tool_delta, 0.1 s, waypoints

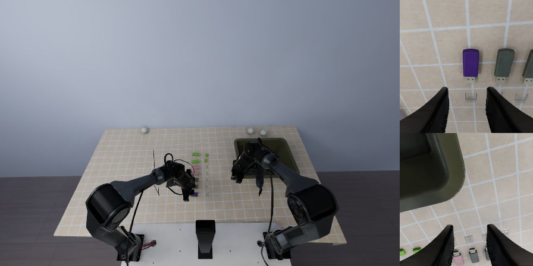R 158 753 341, -22 97 -2, -20 -7 -98, 33. L -43 799 282, 28 96 -5, 5 3 100, 33. Camera 866, -1 78 62, 100 1 0

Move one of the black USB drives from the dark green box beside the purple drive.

R542461464510505507501 L498489484500496499501
